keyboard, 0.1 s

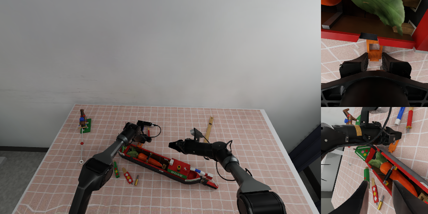R 57 708 441, -79 47 39, 58 78 23, 26. L -119 875 586, 10 94 34, -97 1 26, 27. Camera 890, 0 71 70, 100 0 0

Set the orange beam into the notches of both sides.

L> r9 x27
